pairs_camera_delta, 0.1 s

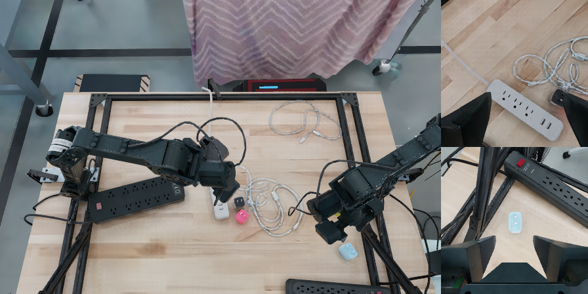R 362 242 908, 26 75 61, -86 46 -20, 54. L -11 57 882, 37 -1 93, 71 65 -28, 59. Camera 1037, 1 -43 -90

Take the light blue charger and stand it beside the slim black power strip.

done
